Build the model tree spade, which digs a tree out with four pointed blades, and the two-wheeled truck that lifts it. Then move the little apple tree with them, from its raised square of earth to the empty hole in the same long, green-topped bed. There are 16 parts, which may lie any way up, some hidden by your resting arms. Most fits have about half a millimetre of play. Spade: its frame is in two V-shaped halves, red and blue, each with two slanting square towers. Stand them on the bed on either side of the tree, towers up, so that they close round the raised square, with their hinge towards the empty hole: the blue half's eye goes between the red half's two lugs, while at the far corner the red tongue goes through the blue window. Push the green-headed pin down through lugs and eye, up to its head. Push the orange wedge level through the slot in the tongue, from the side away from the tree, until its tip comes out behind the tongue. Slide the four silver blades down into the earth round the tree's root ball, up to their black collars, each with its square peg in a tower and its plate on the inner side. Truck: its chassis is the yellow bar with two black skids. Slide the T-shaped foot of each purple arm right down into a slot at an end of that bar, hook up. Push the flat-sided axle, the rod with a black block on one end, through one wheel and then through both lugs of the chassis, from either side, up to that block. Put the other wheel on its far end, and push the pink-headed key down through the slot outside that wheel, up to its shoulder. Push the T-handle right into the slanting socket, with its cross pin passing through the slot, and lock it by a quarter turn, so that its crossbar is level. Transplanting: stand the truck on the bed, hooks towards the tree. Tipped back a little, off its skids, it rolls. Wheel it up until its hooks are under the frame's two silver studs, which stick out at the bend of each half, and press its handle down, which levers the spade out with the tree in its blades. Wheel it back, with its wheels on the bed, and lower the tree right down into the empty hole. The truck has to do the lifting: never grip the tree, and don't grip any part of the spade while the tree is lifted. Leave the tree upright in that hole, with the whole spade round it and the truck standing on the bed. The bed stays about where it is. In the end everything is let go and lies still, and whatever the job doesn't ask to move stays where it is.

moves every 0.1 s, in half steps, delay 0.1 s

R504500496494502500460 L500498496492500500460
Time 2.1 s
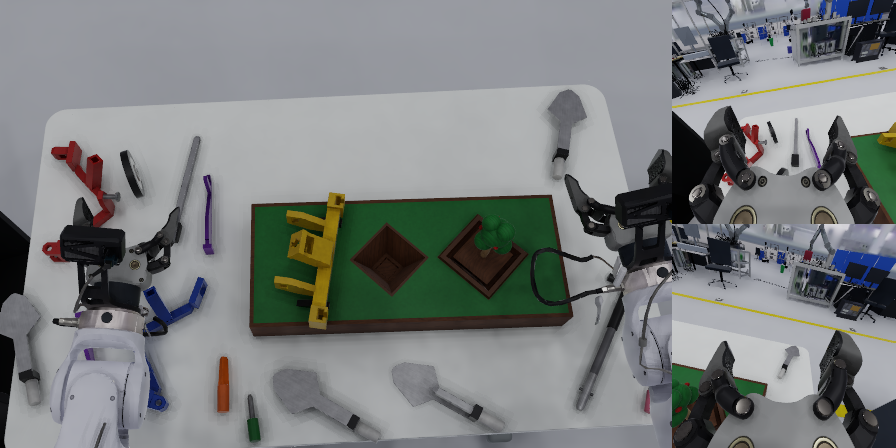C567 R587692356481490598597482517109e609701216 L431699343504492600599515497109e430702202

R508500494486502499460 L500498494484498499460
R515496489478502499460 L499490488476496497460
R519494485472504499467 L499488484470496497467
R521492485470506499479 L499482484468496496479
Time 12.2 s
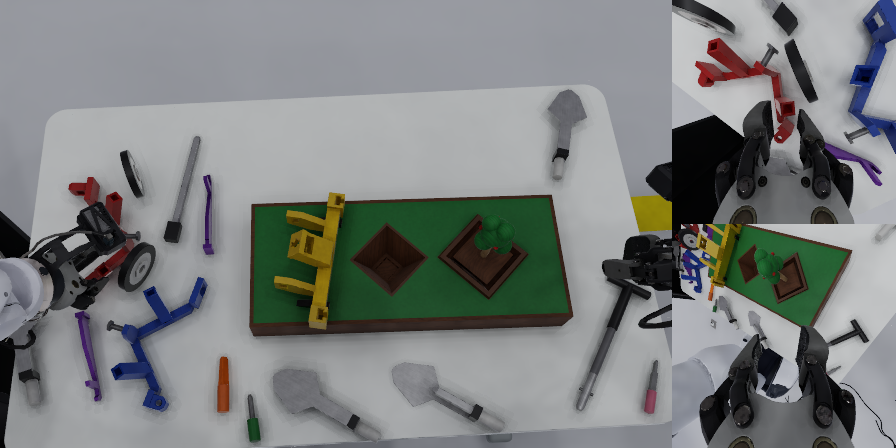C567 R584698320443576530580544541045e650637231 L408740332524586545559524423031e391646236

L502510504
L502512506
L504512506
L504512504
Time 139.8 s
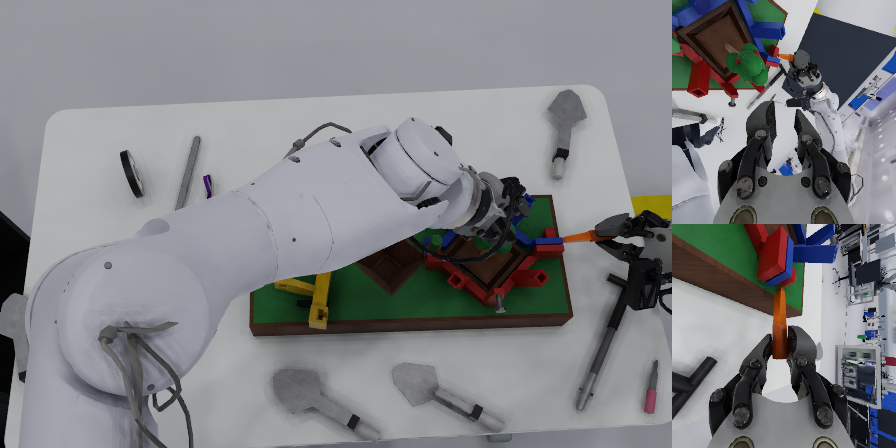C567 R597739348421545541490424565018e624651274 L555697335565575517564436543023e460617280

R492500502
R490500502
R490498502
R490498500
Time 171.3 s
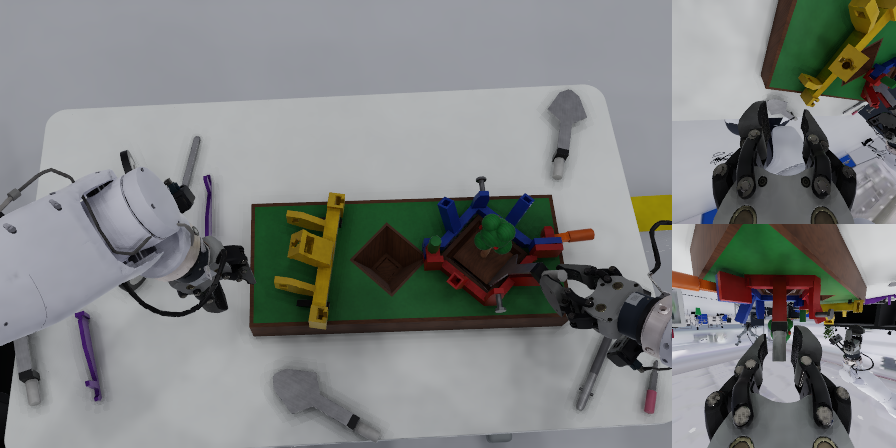C567 R571721324439557555433500425030e593610285 L463719318534594503586468540041e411615261

L452508494498500504500
L438512489498502506500
L424516490498500508500e475512479
L454510494e481512485
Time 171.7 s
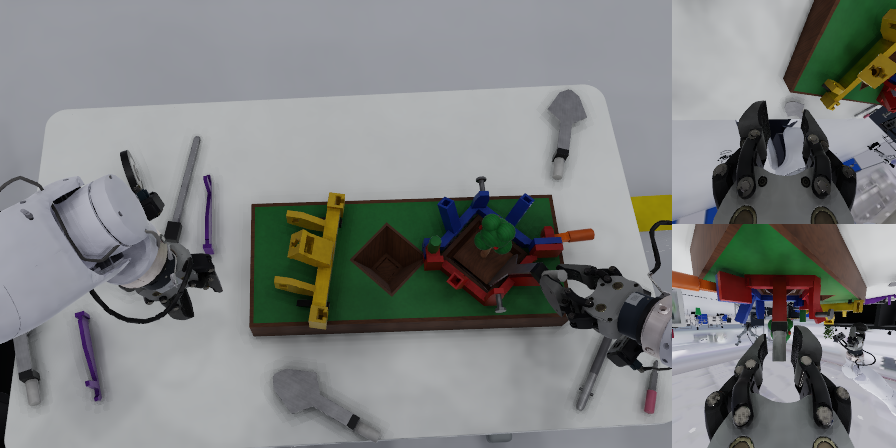C567 R571721324439557555433500425030e593610285 L451722316530595502588472539041e408615258

L456510494500500504500
L440514489498502506500
L424516488498500508500
L452510494500500506500
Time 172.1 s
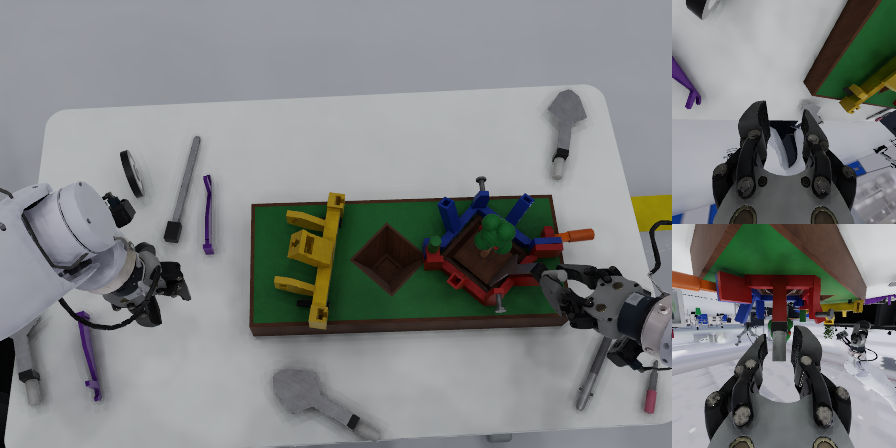C567 R571721324439557555433500425030e593610285 L440724314526597500589476539041e405616255

L454510492500500506500
L440512489498502506500e483514483
L425516486498500508500e479518481
L454512494
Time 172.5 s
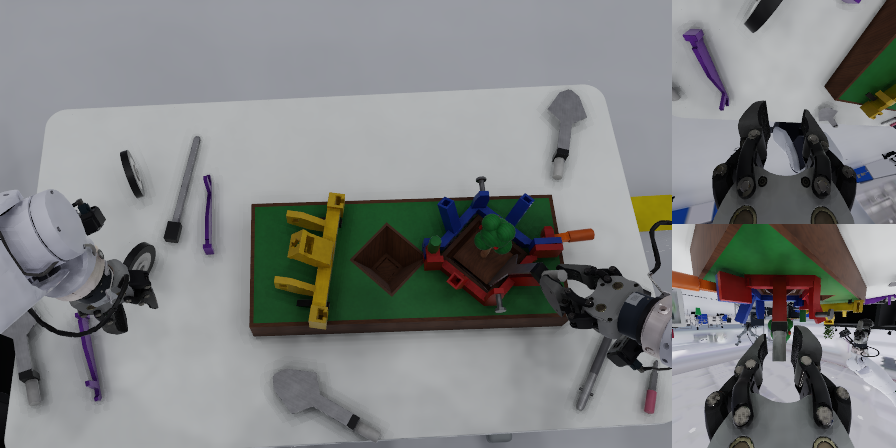C567 R571721324439557555433500425030e593610285 L428727312521598499591481538041e402618253

L454512492498500504500
L440514489498502506500
L425518486498500510500
L452512490498500506500
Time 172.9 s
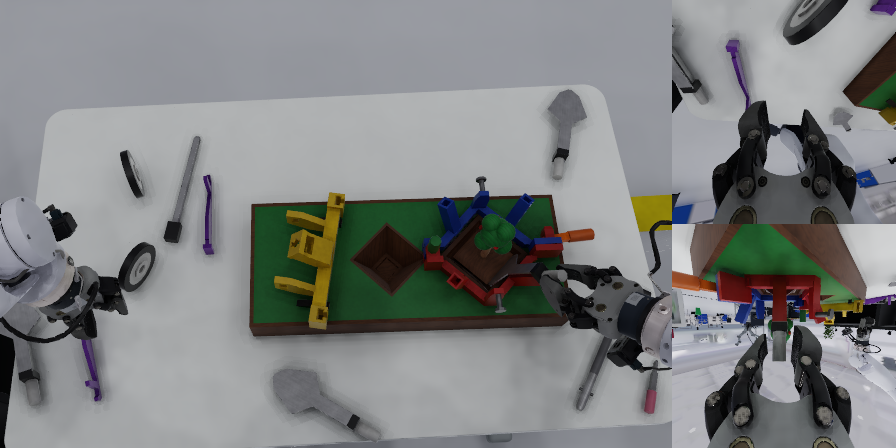C567 R572721324439557555433500425030e593610285 L417729310517599498592485537041e401619251

L452512490498500504500e488516489
L439516487498502506500e486520489
L429518487498500508500
L454512492
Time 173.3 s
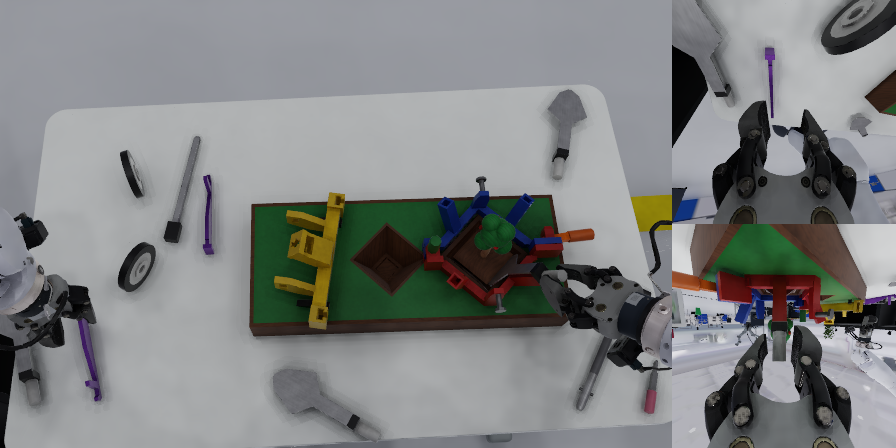C567 R572721324439557555433500425030e593610285 L405732308513599497593489536041e399622249

L452512490498500506500
L439516487498500506500
L427518484498500508500
L451512488498500506500
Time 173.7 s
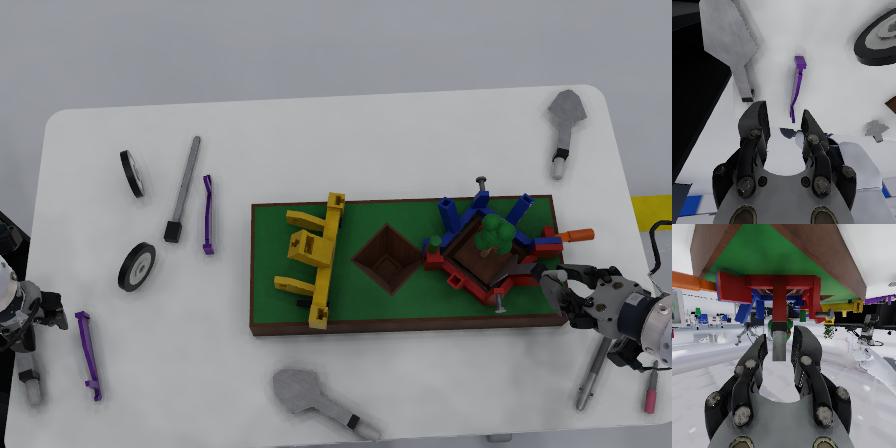C567 R572721324439557555433500425030e593610285 L394734307508600495593494535041e398624249

L460514490498500504500
L460516492498500504500e494522498
L458516490498500506500e494522496
L470514495
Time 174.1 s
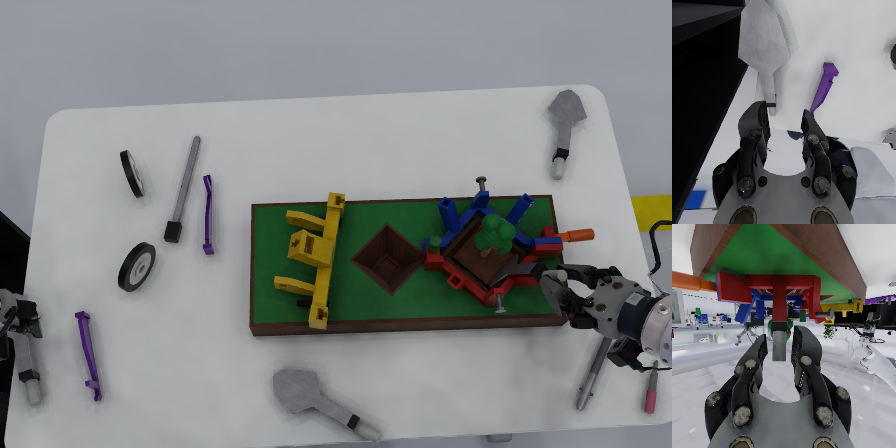C567 R572721324439557555433500425030e593610285 L385737305505600494594498535041e398627249

L476510495500500502500
L482506495
L490510498
L492514496
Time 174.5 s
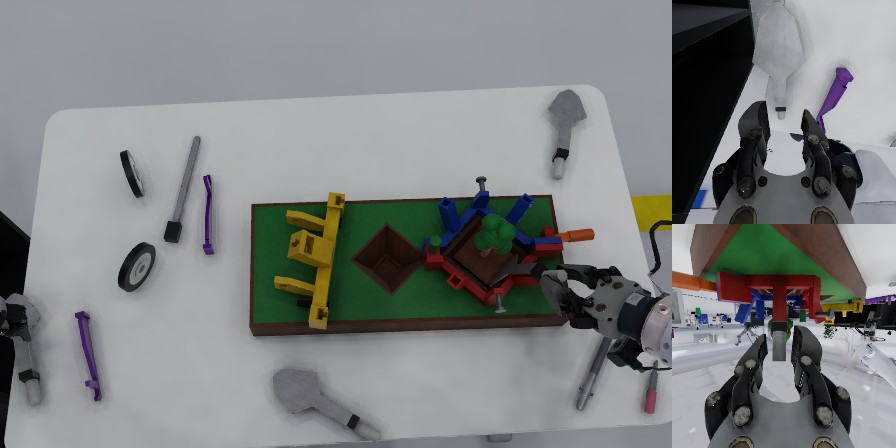C567 R572721324439557555433500425030e593610285 L381739304503600494594499535041e398629249

L494516498
L494514500500500502500
L494514500
L496510500
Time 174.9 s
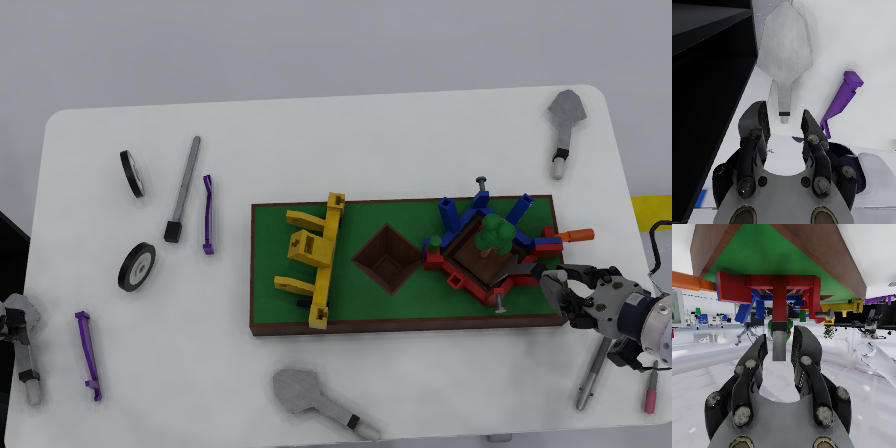C567 R572721324439557555433500425030e593610285 L380742303503600494594500535041e398630250

L498504500
hold
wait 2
L502506500
L502512500
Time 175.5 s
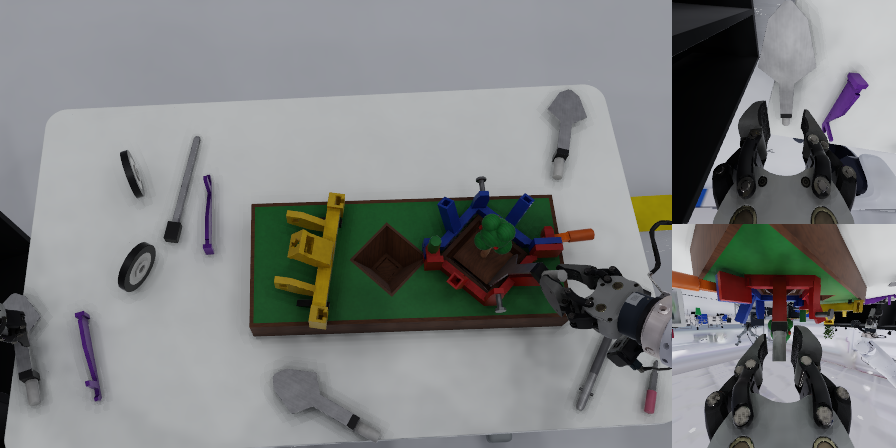C567 R572721324439557555433500425030e593610285 L380743303502600494594500535041e398631250

L502512498
L502512500
L502514500
L502512498
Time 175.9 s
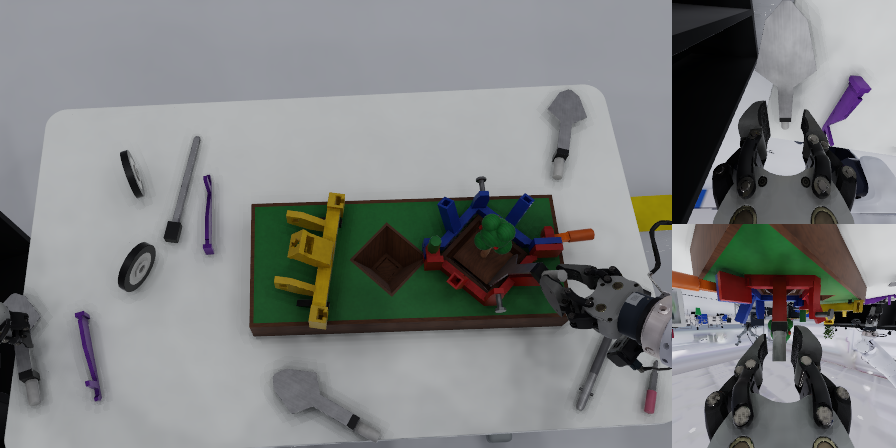C567 R572721324439557555433500425030e593610285 L380745303502600494594500535041e399632251

L500512498
L500514500
L500512500
L500512498
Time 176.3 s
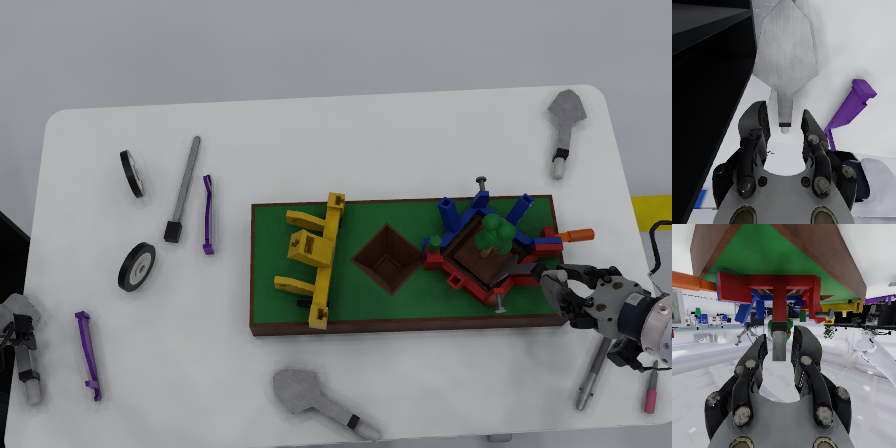C567 R572721324439557555433500425030e593610285 L380748303502600494594500535041e399634252

L500514500
L502512498
L502512498
L500514500
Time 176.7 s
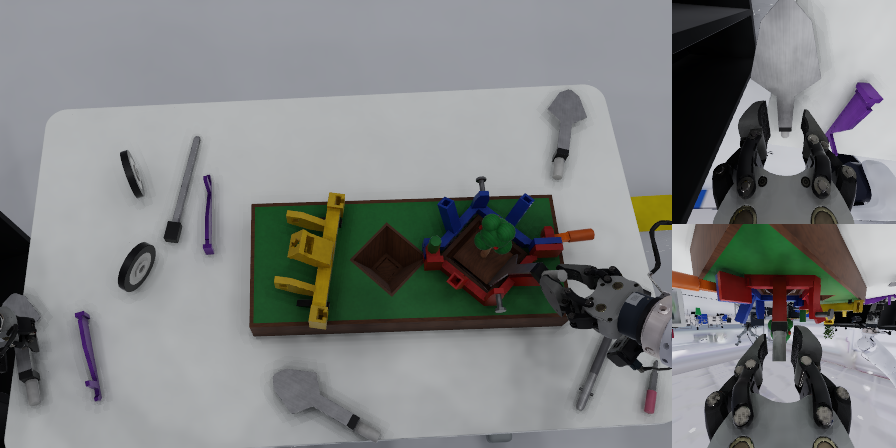C567 R572721324439557555433500425030e593610285 L380750303502600494594500535041e400635253

L500512498
L500512498
L500514500
L500512500
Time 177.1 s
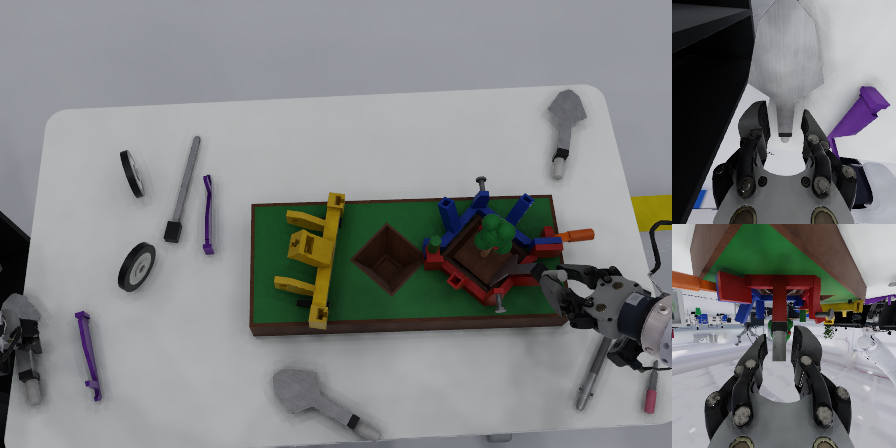C567 R572721324439557555433500425030e593610285 L380753302502600494594500535041e400637253

L500506500
hold
hold
hold
L500500500500502500460
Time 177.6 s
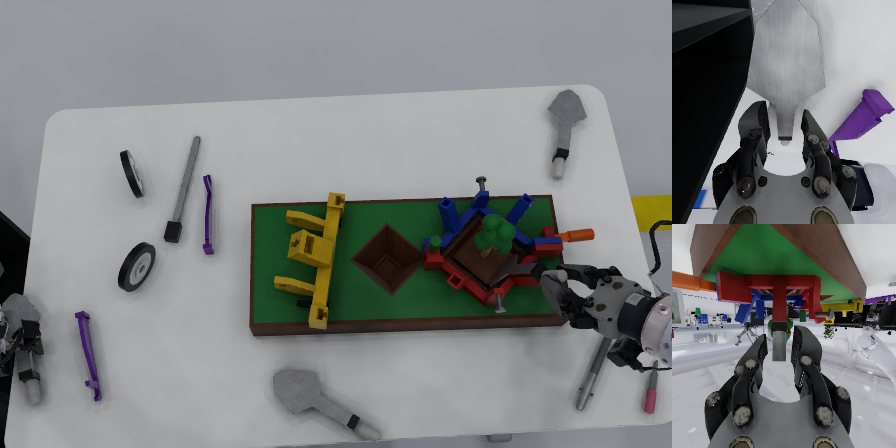C567 R572721324439557555433500425030e593610285 L380754302502600494594500535041e400638254

L500500500500502500460
L500500500500500500473
L500500498500500500478
L500500498500500500478
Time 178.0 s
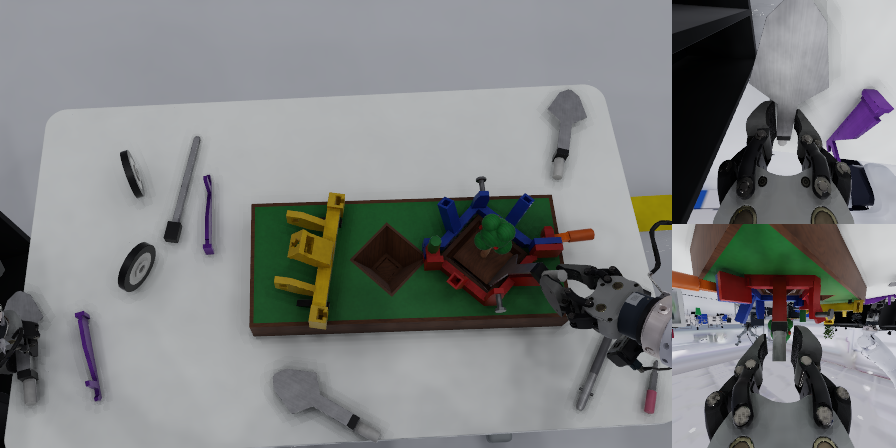C567 R572721324439557555433500425030e593610285 L380754303503600494594500535023e400638254

L500500498500500500478
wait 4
R508494494500500500507 L500488500
R517486487500500500507 L500476500
R525476477500500500505 L514460503498496498490
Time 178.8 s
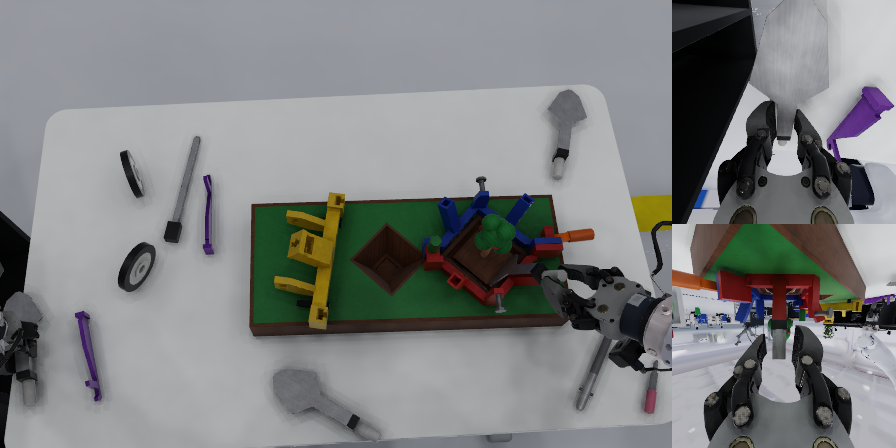C567 R572721323438557555434500425034e594609285 L380752302502600494594500535023e400636253

R529468471 L526448501498494496490
R507466472496502502500 L546450504498488494490
R481468477492502504500 L560456503494484494490
R469472482492500504500 L564462503494486492490
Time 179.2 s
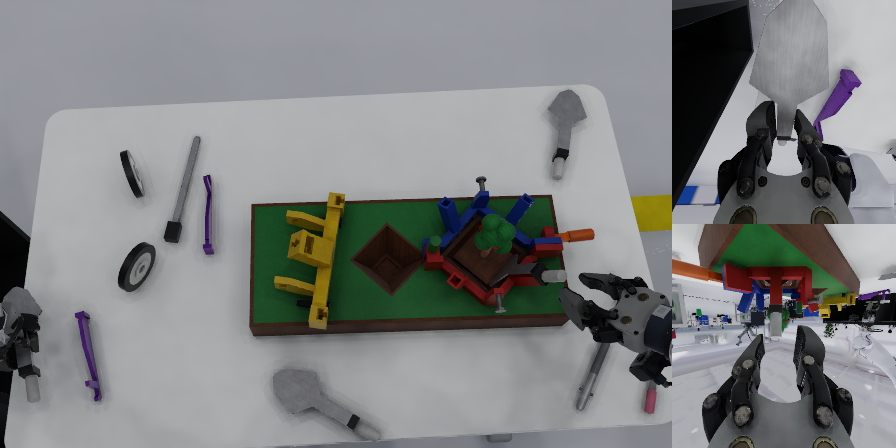C567 R575715317438557554433498426037e594603282 L386743302505599491591499542023e398631250

R457470484492498506500 L562464505496486492490e493490486
R441468483490498508500 L564464503494484492490e491494484
R433468483488500507500 L570464505494484490490
R456480490494500504500 L546476508498490492490
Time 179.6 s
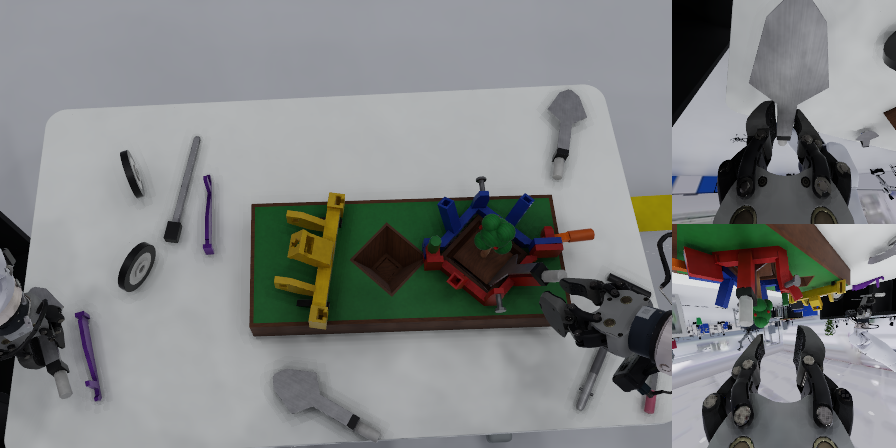C567 R566709314436558550433489426037e590596279 L399736301511599487585497553023e397628248

R456478490494498504500 L540476504498490494490
R447474485490498506500 L552470498496484494490
R433466483490498508500 L568464503496484492490
R457478488494500504500 L544476504498492494490
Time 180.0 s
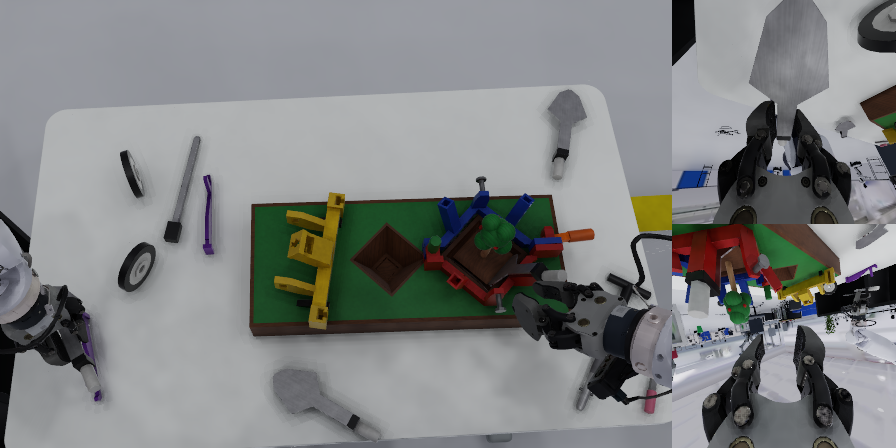C567 R555704311433559546434482427037e584590275 L409731301517598486579495561023e396626246

R455478488494498504500 L542476504496492494490
R443476483490498506500 L554468501494484494490
R431468481488498507500 L566462505494484492490
R457478488492498506500 L544476506498492494490
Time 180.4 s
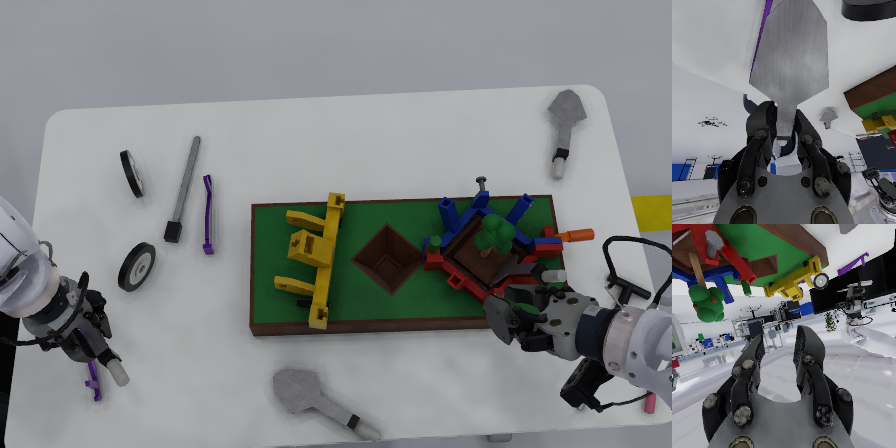C567 R545699308431559541435474429037e580585271 L419726301522596484572495569023e396624246

R457478488494498504500 L542476504498492494490
R445476483490500506500 L556468501496486494490
R431468479490498508500 L564464503496484492490
R457478488494498504500 L542476504496490494490
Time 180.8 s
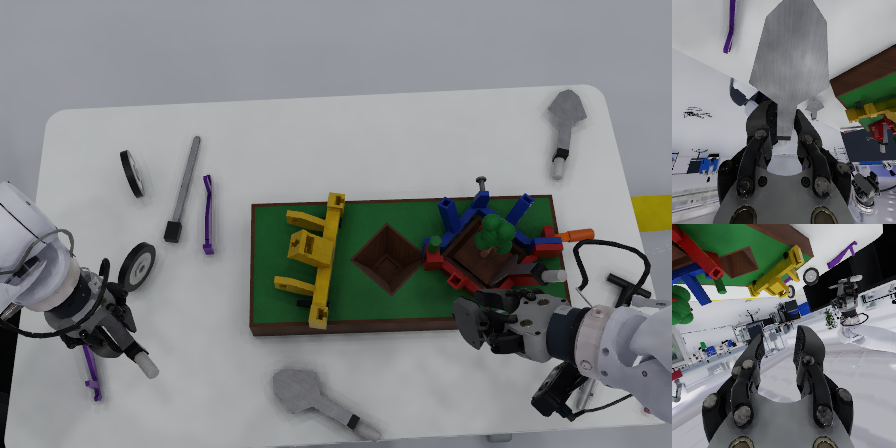C567 R535694305429559537436466431037e575581266 L429720301528595483565494576023e396623245

R457478488494498504500 L542476504496490494490
R445474483490498506500 L554470503496486494490
R431468479488496507500 L566464501496484492490e514466509
R457480488494498506500 L542476500496490494490e517460513
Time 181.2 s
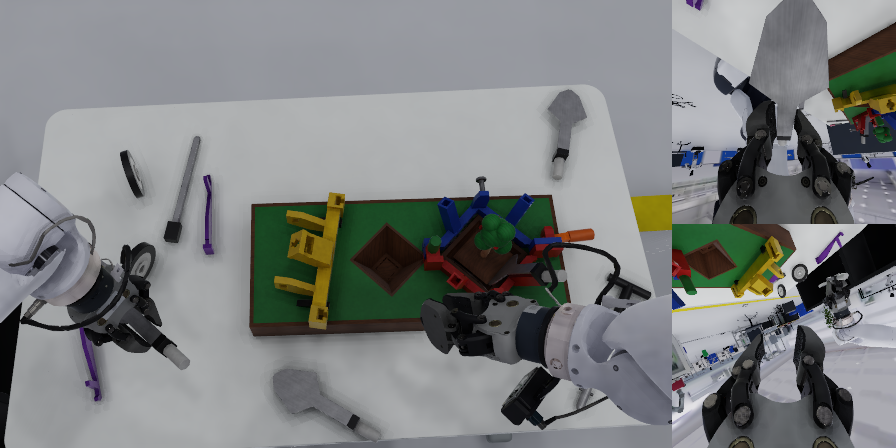C567 R524689302426559533438459434037e572577261 L439715301534593483556494582023e397622246

R457480488494498504500 L534478500496492498490
R445474485490500506500 L550472500494486496490
R431466481490498508500 L564464501494484494490
R457478488494498504500 L536476500498490496490
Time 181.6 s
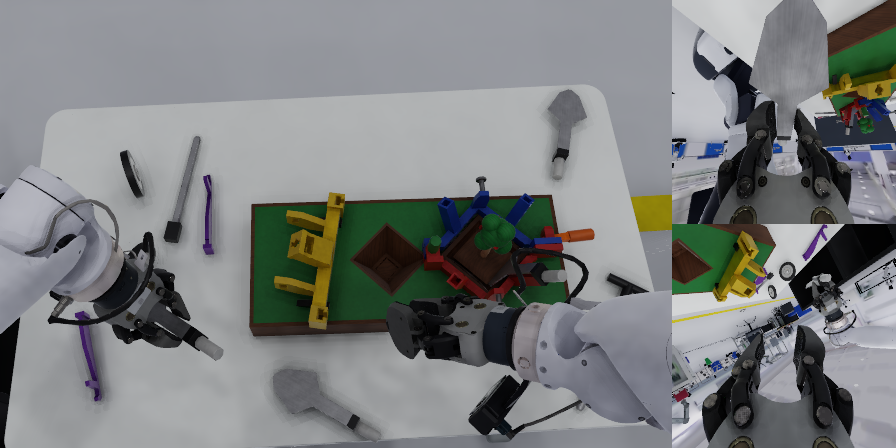C567 R514685299424558529439452437037e569574256 L450709301540590484547495588023e400615248

R456482490496498504500 L536478498496492496490
R446482489492500506500e506498498 L554470501494484494490e527460511
R437480487492496508500e506498500 L564464501494484494490e533450514
R450488494496498506500 L558466499494484496490
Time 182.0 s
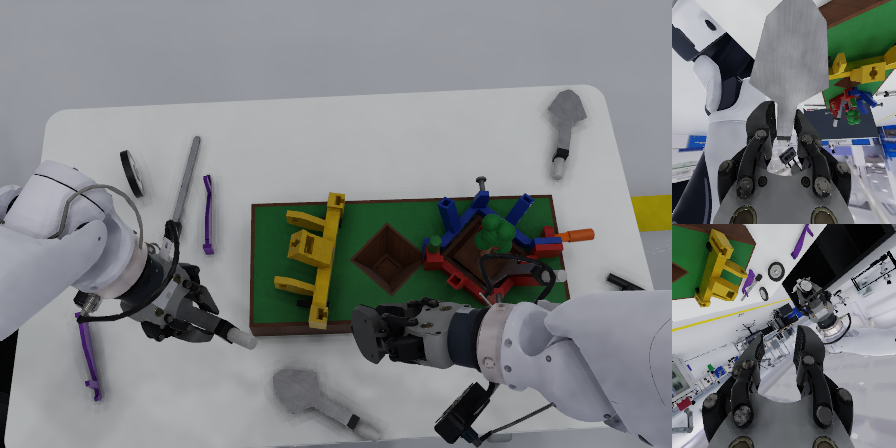C567 R504681297422557525441446440037e569573254 L460703301545588485538497593023e404609250

R468502498 L552470500496486496490
R478508499 L544474500498490496490
R482506501498498500500 L536478500498490496490e542456510
R488504499 L524486501498494498490e544456510
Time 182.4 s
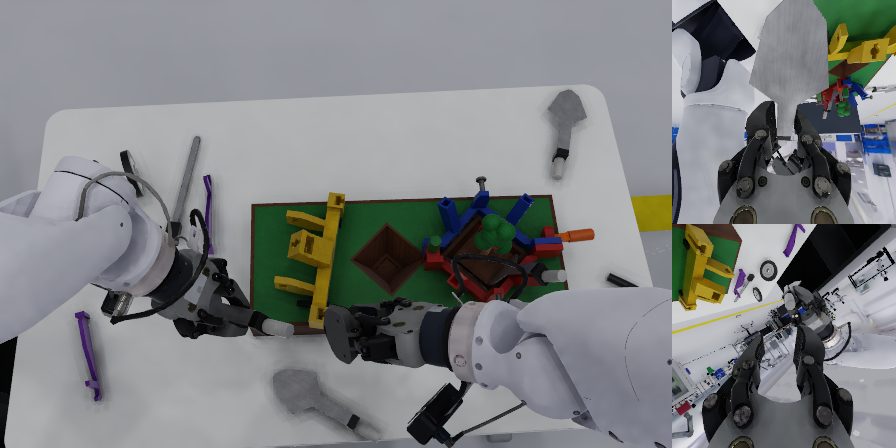C567 R498681297421556524442445440037e567574255 L471697301550585487528498596023e409602251

R494502500 L514490501498496500490
L518490501498494498490
L518490501
Re510502506 L516492501500496498490e534472506
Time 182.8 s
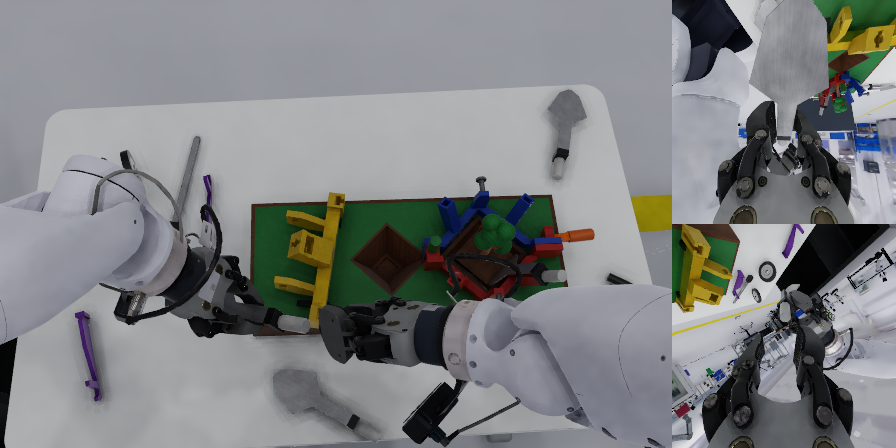C567 R497681297421556524442444440037e567574255 L475695301552585487524500597023e415596252

Re510502506 L514492503e538470506
L510492500498496500490
L512492501
L512494501500498500490
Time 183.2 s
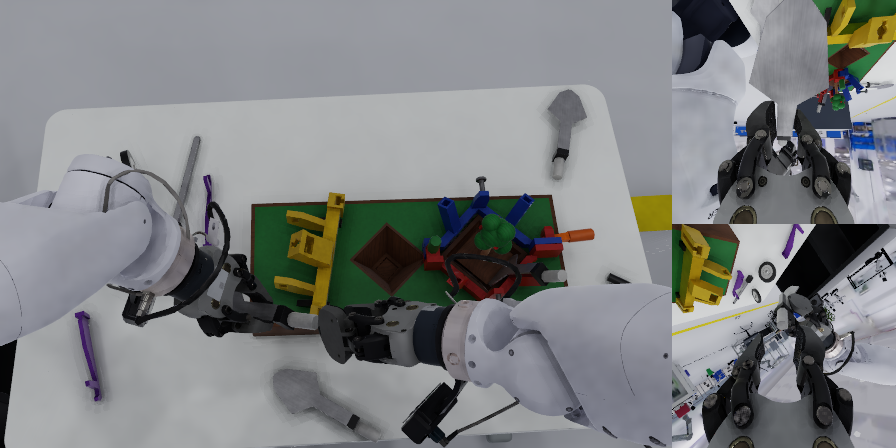C567 R497681297421556524443444440037e568574256 L477693301553584488522500598023e420592253

L506496502e518488503
Le516490503
hold
hold
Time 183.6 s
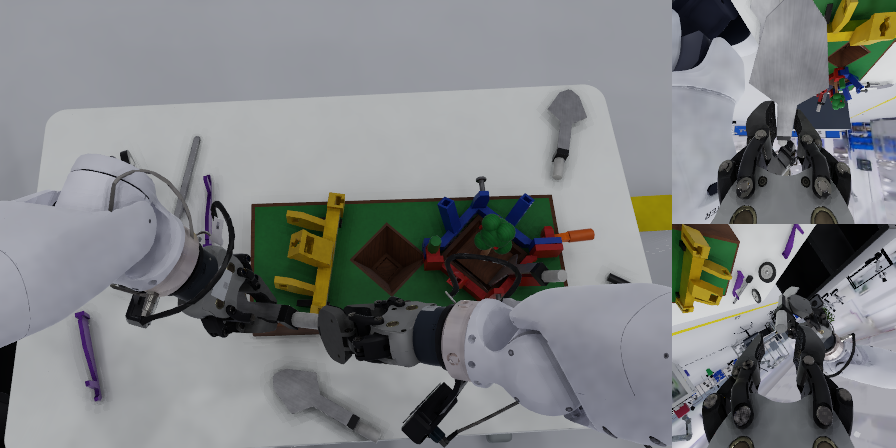C567 R497681297421556523443444440037e568574256 L478693301553584488521501598023e422590253

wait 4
R494504502
R490506502500502500500
R490506502
R490508500
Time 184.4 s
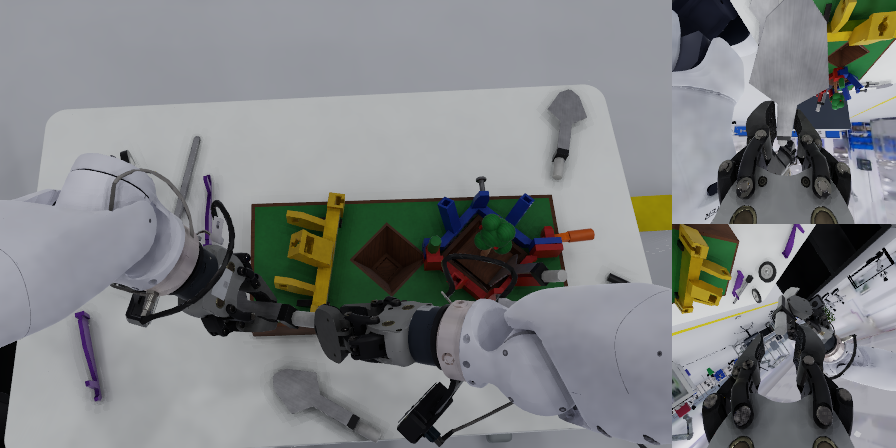C567 R496682297421556524442444440037e567575257 L478693301553584488521500598023e422590253

R490510502
R492508502
R490506504e503508514
R488508503e503510516
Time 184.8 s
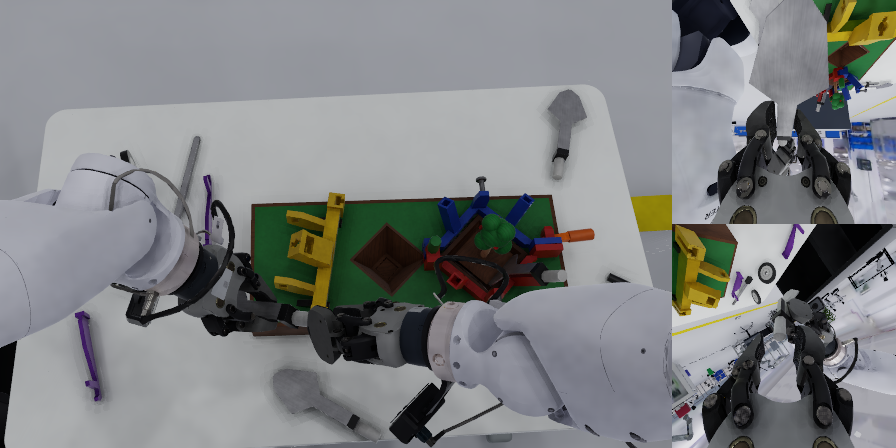C567 R494683297421557524442445440037e566576258 L478693301553584488521500598023e422590253

R490506502
R490506502
R490508504
R490508502
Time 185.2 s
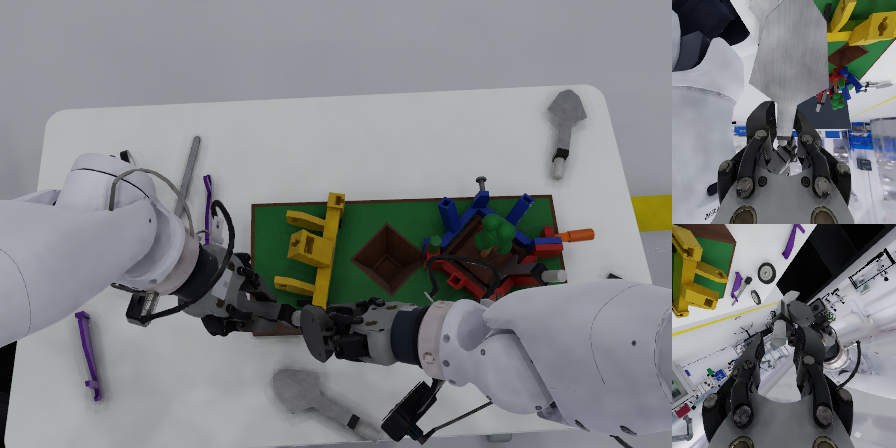C567 R492685298421556524442444440037e566578260 L478693301553584488521500598023e422590253

R490508504
R488508503e503512516
R490508504e507510516
R490506502
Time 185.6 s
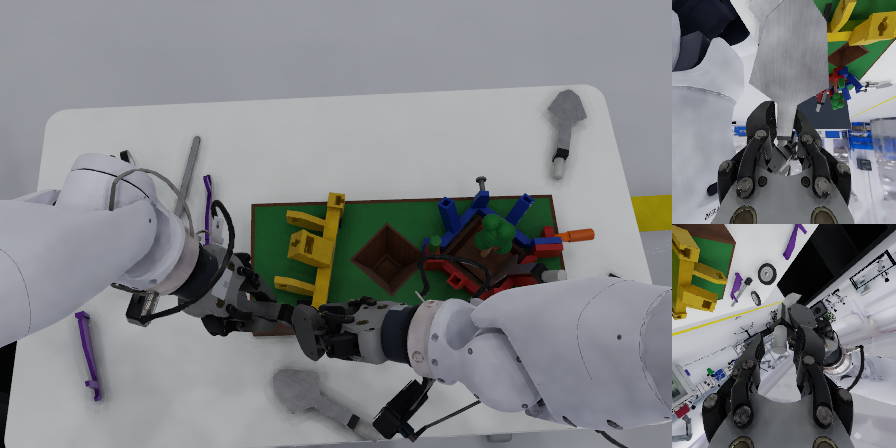C567 R490686298421557524442445440037e565579262 L478693301553584488521500598023e422590253

R490508504
R490508504
R494504502
hold
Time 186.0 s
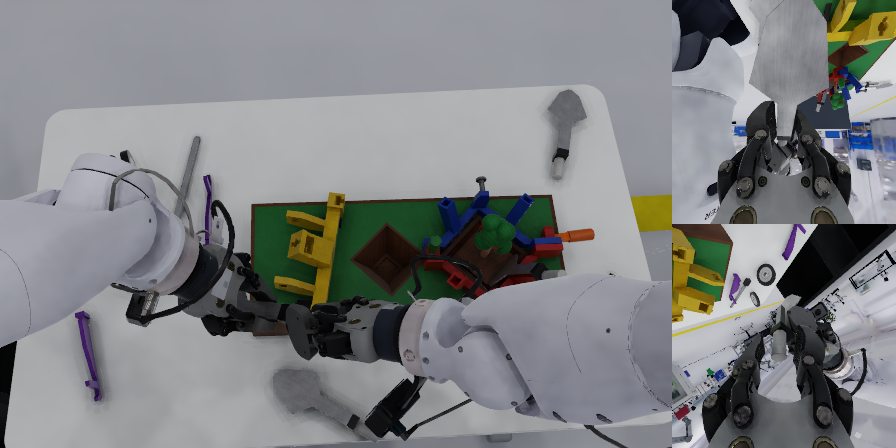C567 R488688299421556524442444440037e565581264 L478693301553584488521500598023e422590253

hold
hold
R500500500498502500462
R500500500498502500462
